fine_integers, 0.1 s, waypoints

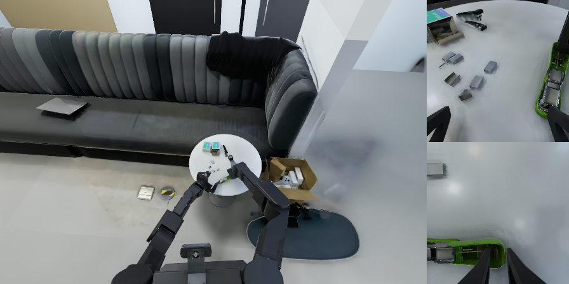R 626 -207 32, 29 11 -95, 35 -94 0, 17. L 615 -67 20, 69 -59 -41, -66 -75 -5, 99. Camera -50 -46 1229, 62 -3 -78, -5 -100 0
62590,-20698,3168,-29973,-5473,-4798,1723,61515,-6739,1967,22167,-8810,14539,9916

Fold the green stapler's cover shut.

62595,-20971,3140,-30062,-5377,-4766,987,61440,-6753,1991,22332,-8841,14410,9917
